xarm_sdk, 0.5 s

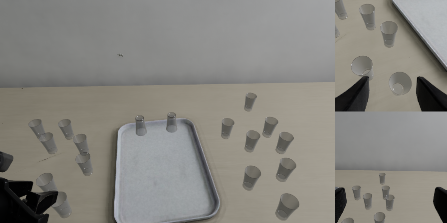R 188 -304 230, 100 -1 -7, -1 -100 3, 100. L 232 217 98, 69 -25 -68, -35 -94 0, 52. Camera 6 -21 462, 78 1 -63, 0 -100 -2
right.set_servo_cartesian([187.8, -304.1, 230.0, 158.5, -85.8, 20.8])
right.set_gripper_position(850)
left.set_servo_cartesian([232.1, 217.2, 98.5, -179.6, -47.5, -20.6])
left.set_gripper_position(439)

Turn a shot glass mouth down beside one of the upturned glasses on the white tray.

right.set_servo_cartesian([187.8, -304.1, 230.2, 158.4, -85.8, 20.9])
left.set_servo_cartesian([233.4, 214.3, 97.2, -179.9, -47.0, -20.9])
left.set_gripper_position(383)
